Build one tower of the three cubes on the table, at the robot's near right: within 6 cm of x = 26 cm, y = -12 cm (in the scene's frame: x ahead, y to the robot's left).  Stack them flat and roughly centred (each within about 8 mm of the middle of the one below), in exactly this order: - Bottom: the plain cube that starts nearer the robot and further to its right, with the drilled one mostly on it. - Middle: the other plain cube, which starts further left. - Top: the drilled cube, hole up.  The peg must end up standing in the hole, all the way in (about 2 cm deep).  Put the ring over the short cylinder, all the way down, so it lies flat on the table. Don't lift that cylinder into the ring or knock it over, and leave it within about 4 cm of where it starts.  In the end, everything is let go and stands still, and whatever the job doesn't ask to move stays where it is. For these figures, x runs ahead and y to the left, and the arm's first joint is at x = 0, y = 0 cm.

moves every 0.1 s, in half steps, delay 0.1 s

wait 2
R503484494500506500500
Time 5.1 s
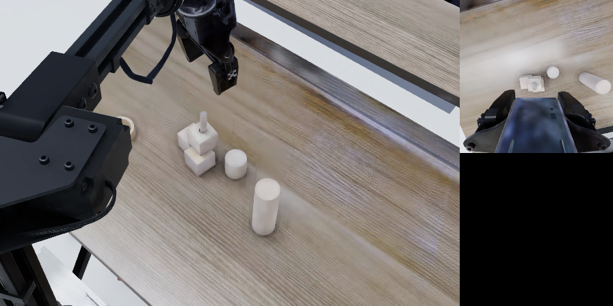C555 R498612351512599509444500583051

R509468491502512500500
R506500479503540506500
R503534472503564510500
R507550469499574510500
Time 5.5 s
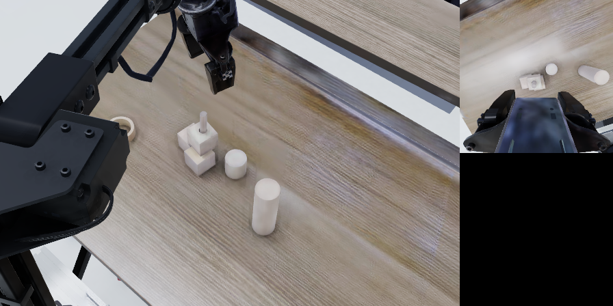C555 R499612349512599507461498592051

R505556471495578511500
R504546478497576510500
R502538480499578510500
R504538478499578508500
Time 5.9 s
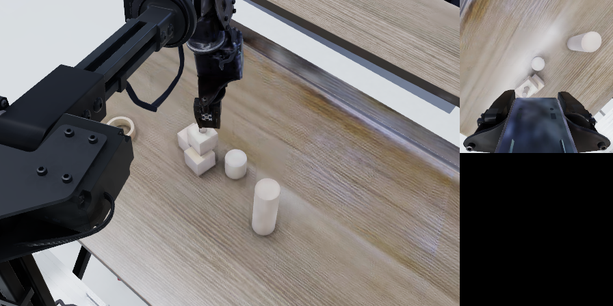C555 R500620344508600502517497598051

R506538477499578508500
R504542476499578510500
R505546473499578510500
R505544473499552506500
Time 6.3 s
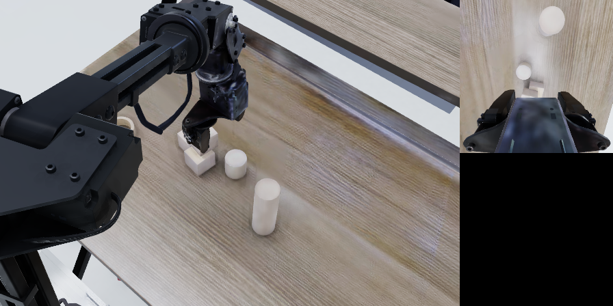C555 R500628340501600499569499572051

R506538475498526502500
R501516488500508500500
R500498498500498500500
R500496502
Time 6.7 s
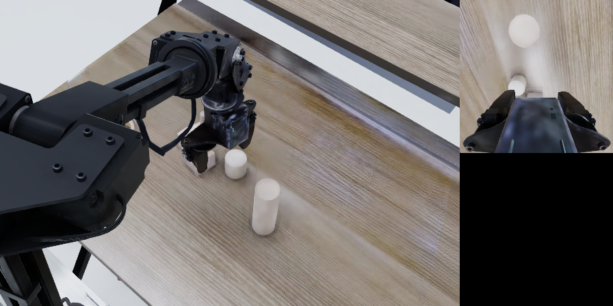C555 R501633337500600499580501560051

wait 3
R503512506511500509500
R505524514522498516500
R504532522541504528500
R501538526554506541500
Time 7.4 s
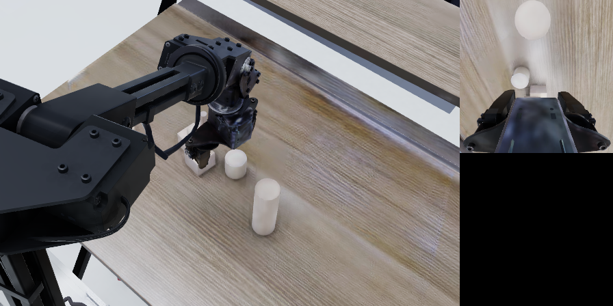C555 R501635341491599513578499562051

R481538536539504532500
R464536542520502520500
R468520539509502509500
R479508532500504502500
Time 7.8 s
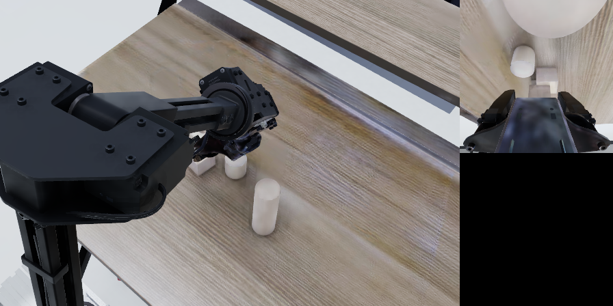C555 R499641347473589538580499560051

R496498517500502498460
R502498502502498498460
R502498500500500500463
R502500500500500500472
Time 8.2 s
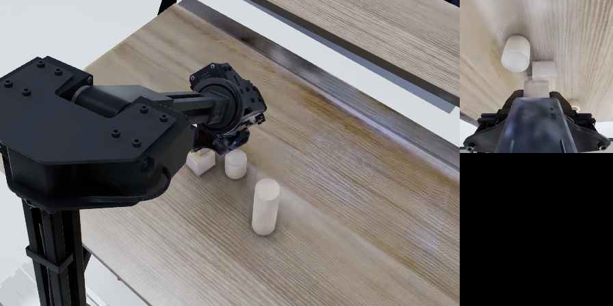C555 R495642350471588537580501559029

R500500500500500500472
R500498500500500500472
R500478500
R500456500500498500490
R528462497500490500490
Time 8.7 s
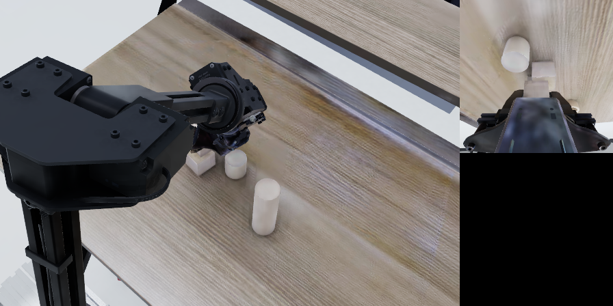C555 R495641349471589536580502560029

R556476496500482500490
R594502495498466500490
R620520494498452500490
R627532479498450502490
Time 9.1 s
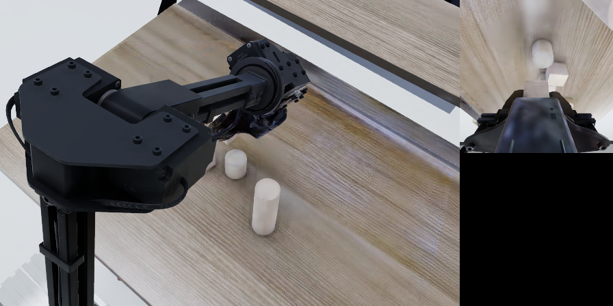C555 R503635350466588531568500573029

R627534463498446502490
R603536442498454502490
R581538426498464502490
R547544451498482500490
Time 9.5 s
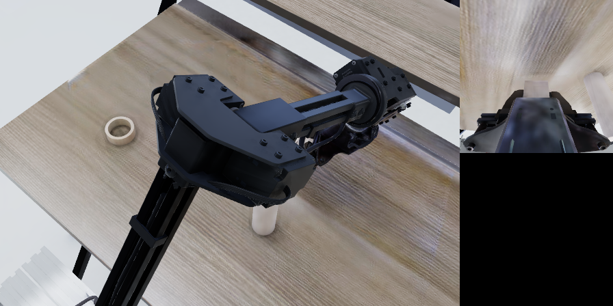C555 R527641344456589516534500594029

R526548483502498496490
R503540494500500500490
R489530493496500504490
R492510499
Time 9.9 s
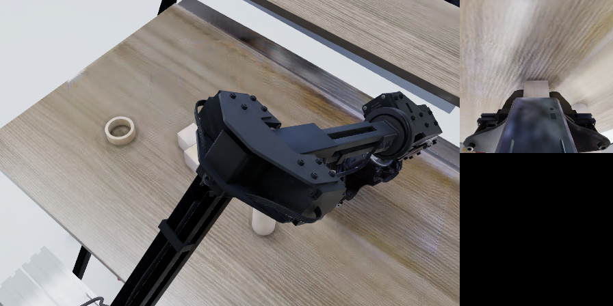C555 R535649336455589512527500596029

R494500505
R494502505
R496502502
R496502502
R496502502
R496504502
R494504503
R496502500
R496502500
hold
R498502500500500500524
R498500500500500500524
R502474502500500498519
R508450501
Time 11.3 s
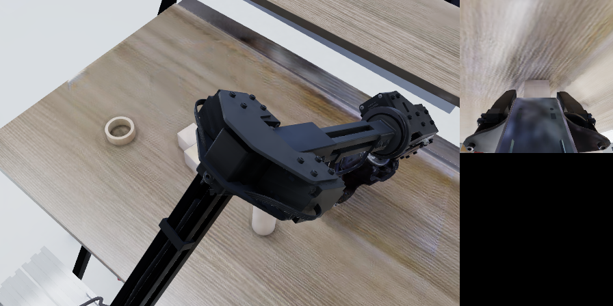C555 R534650337455588511526501596050

R496430502495510492500
R484414504488520485500
R470426523492522477500
R460450540493524473500
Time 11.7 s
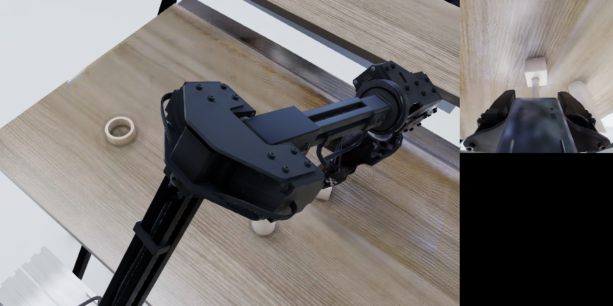C555 R532638338461591510538506593051

R436484547491530467500
R416504547486534463500
R392512529484534465500
R381512514486534465500
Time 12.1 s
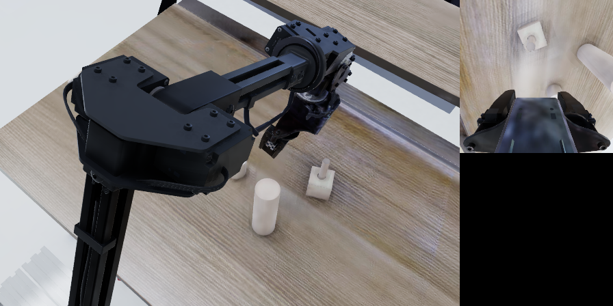C555 R518637346484599506562505578051

R387516497489526475500
R397522494492516483500
R437530492493506493500
R469534495496494500500
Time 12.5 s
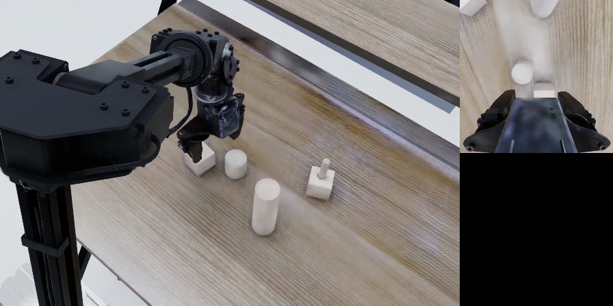C555 R497642346500600498576501565051

R494516499
R506500499502502502500
R506494501
R506494501
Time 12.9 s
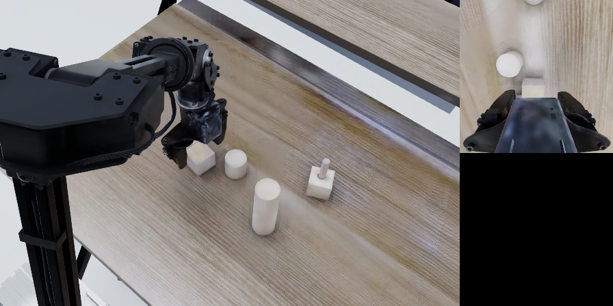C555 R493644346501600497574501567051

R506494501
R506496501
R506496499
R506496499
R504496500
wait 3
R504512498500502500500
R506522495498504500500
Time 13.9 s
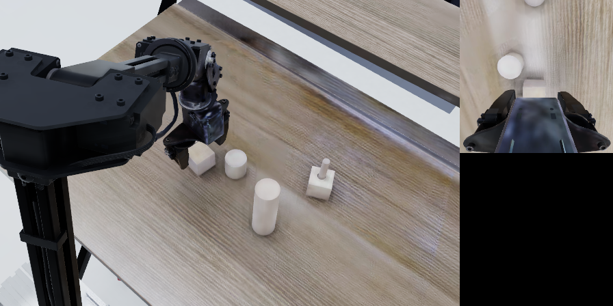C555 R494645346501600498575501566051

R504534496498506502500
R500544496500506502500
R500536496
R497524494
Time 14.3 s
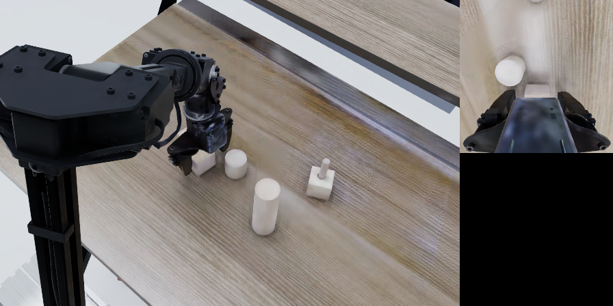C555 R495650346500600500576500565051

R498508500498500500460
R498500502498498500460
R498500500498498500463
R498500500498498500472
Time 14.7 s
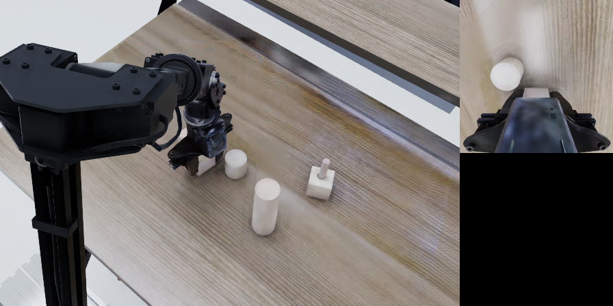C555 R495651346500600499576500565030

R498500500500500500472
R498502498498500500472
R504476502500498500490
R509448505504498498490
R507438467498492498490
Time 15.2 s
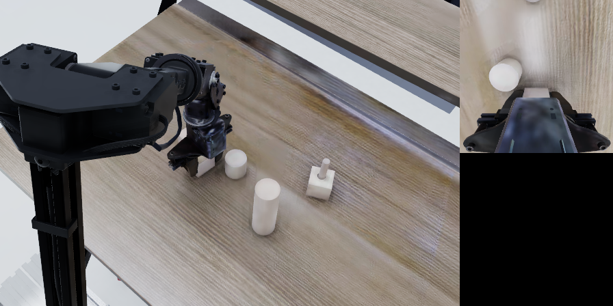C555 R495650345500600498576502565030

R506430437496488498490
R505444407500484498490
R503464389506478497490
R500480377506476499490
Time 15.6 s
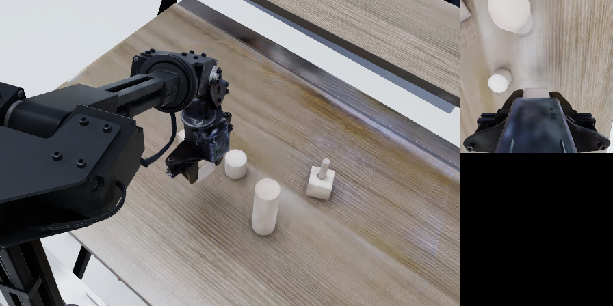C555 R495639336499600498570502571030

R500490375506476499490
R521494385502478502490
R546492401498478502490
R592494437498480502490
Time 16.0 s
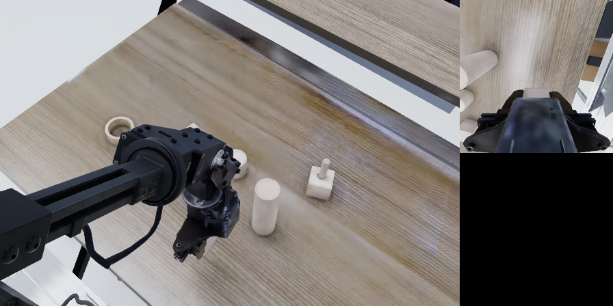C555 R498636309500600500549501587030

R623496466498480502490
R635506479498484502490
R631514479498484504490
R609542483500486500490
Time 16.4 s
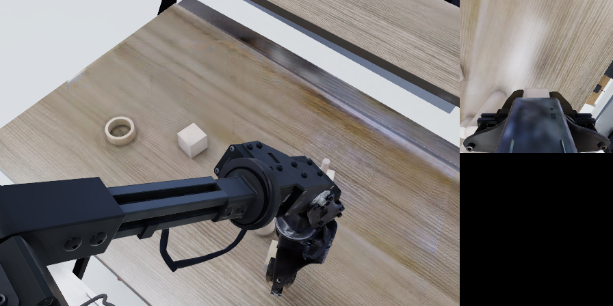C555 R518635302500600500534500594030

R592570491502492496490
R539576492500498502490
R495572490497502508490
R487548493497500506490
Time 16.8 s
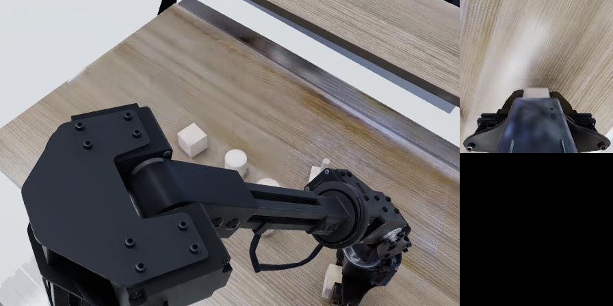C555 R536647300501600500526500596030

R492526497
R498506502
R500500504
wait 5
R500500500500500500523
R500500498498500498523
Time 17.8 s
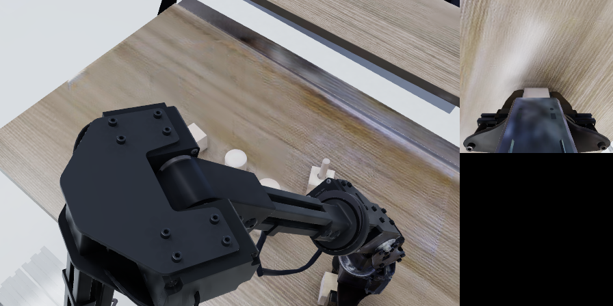C555 R535651300499600499526501596031

R504476500500502498518
R510450503
R506418501500492498500
R506390501501482494500
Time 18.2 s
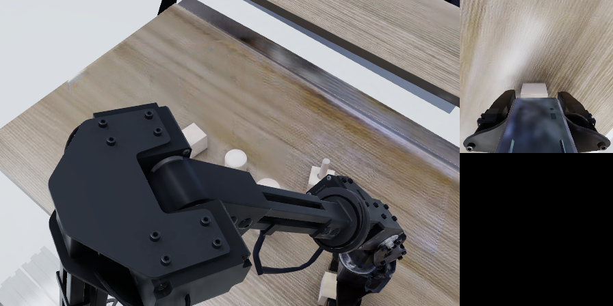C555 R534649299496600498527503596051

R492380519501472492500
R479382534501468494500
R458416558501466494500
R441448578501468494500
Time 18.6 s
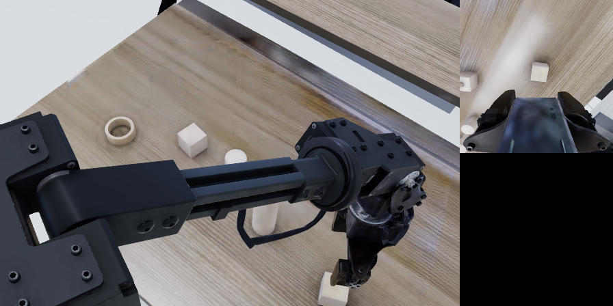C555 R532626303498600499510501599051

R427488596500458496500
R424514606502450496500
R418518609500448498500
R418514607500448498500
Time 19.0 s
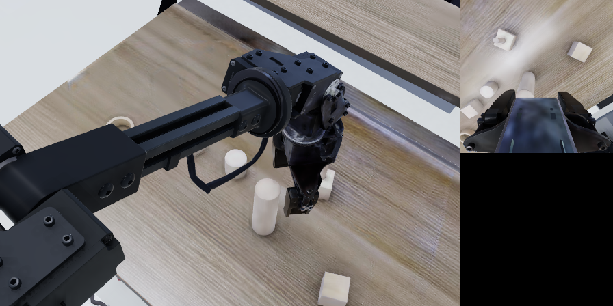C555 R520623319500600500485500599051

R414510603498450498500
R409510599496452498500
R417526597500454498500
R423542596504456498500
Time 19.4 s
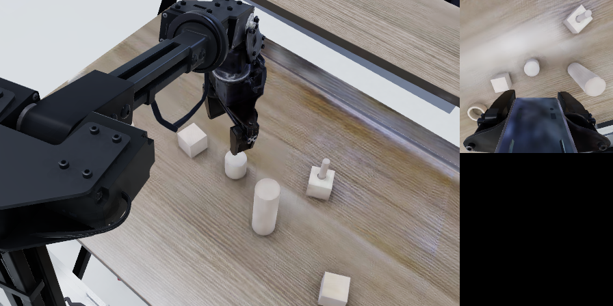C555 R502627343500600500450501587051

R444568568502470498500
R464584542500480498500
R479572510496490500500
R489552489492498503500
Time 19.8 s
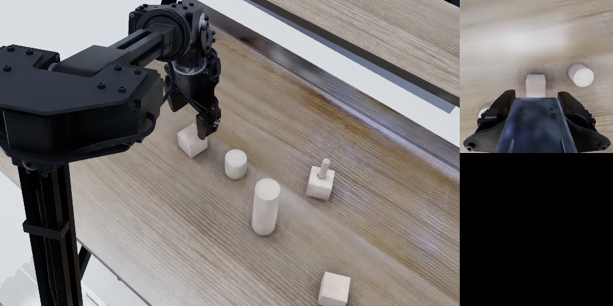C555 R492639355501600501436500577051

R499516492498502500500
R506496497
R504492500
R502494500
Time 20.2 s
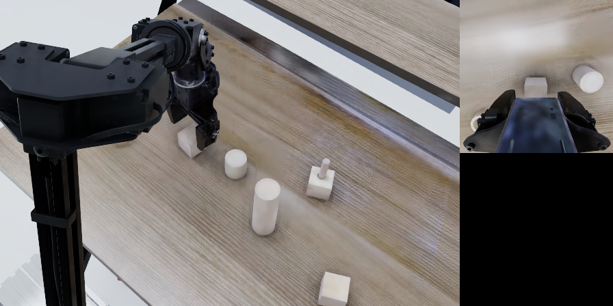C555 R491645354501600499435501576051

R500494500
R500494500
R502496500
R502496500
hold
R496510498
R492524497498500502500
R494536499
R496544498500504500500
R496534496
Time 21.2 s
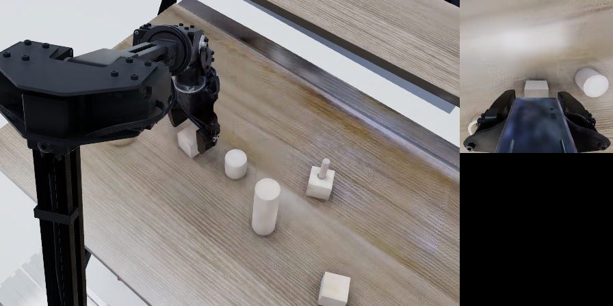C555 R492648355501600500435501576051

R496522496
R500506502500500500460
R502498502500498498460
R502498502500498498464
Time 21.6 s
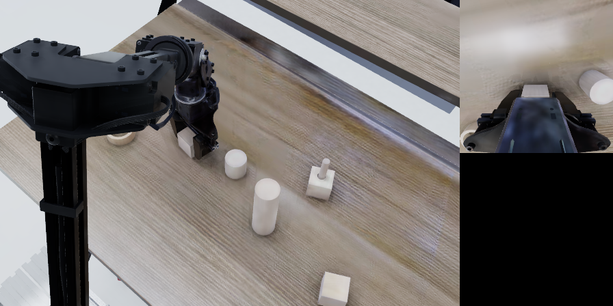C555 R491651354501600500436501577033

R500498502500500500472
R500500500500500500472
R500500500500500500472
R500474504502500500490
R503448508
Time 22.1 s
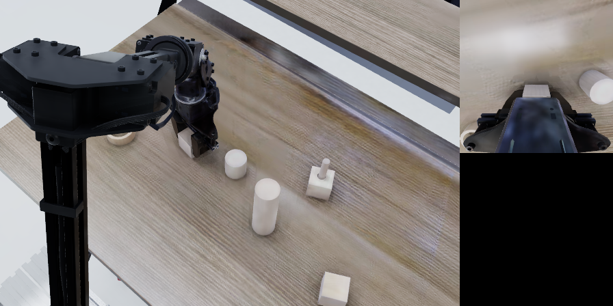C555 R491651354501600500436501577029

R507450467502494498490
R514456436506490497490
R516470394502482498490
R520480373504474498490
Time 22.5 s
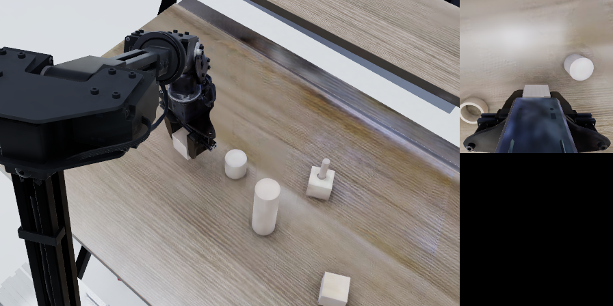C555 R490644349501600499432501573029

R523482363504472498490
R522484361502472498490
R543484371498470500490
R565484383496470502490
